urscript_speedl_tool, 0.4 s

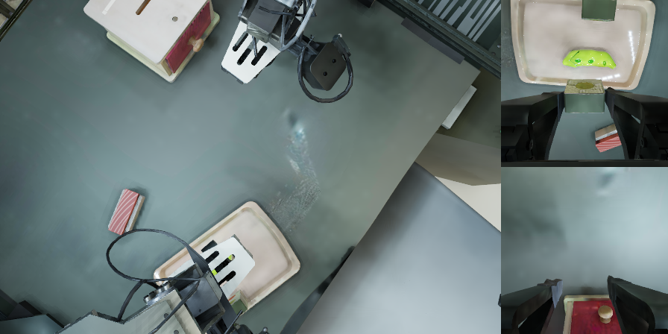R 4 620 233, -8 100 5, -60 0 -80, 45. L -71 594 -95, 0 100 0, -76 0 -65, 37. Camera 727, -1 100 8, 100 1 0

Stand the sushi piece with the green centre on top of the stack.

speedl(in_tool([0.000, 0.000, 0.000, 0.00, 0.00, 0.00]), a=5) # right
rq_move(68) # right
speedl(in_tool([0.087, 0.016, -0.001, 0.00, -0.01, 0.06]), a=5) # left
rq_move(144) # left
